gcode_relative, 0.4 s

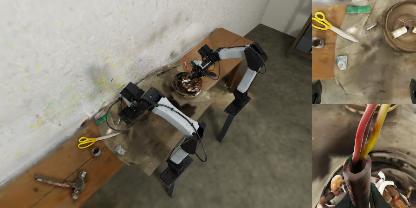R 314 -171 126, 24 81 -53, 96 -29 -2, 13. L 277 360 309, 51 2 -86, 4 -100 0, 98. Camera -227 701 1182, 42 -42 -80, -71 -70 0

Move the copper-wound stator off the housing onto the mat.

T1 G91 G1 X7.6 Y6.4 Z38.5 A4.4 B-9.8 C2.3 S0.0
